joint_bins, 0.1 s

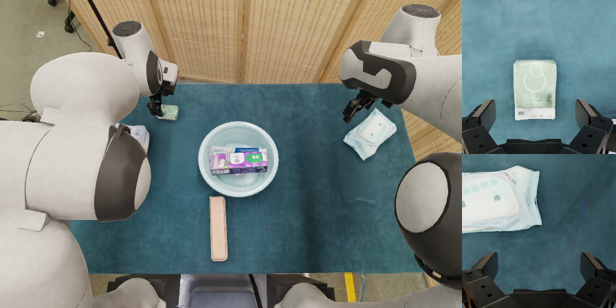R joints -18 20 3 -110 -7 124 89, 568 -416 156, -13 -6 -99, -59 81 3, 82. L joints -23 35 23 -106 -19 137 60, 642 229 69, 0 -1 -100, -100 8 0, 78. Camera 151 -29 839, 37 1 -93, 3 -100 0

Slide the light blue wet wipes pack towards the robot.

127 134 126 138 128 123 132 248 128 128 128 128 128 128 128 235
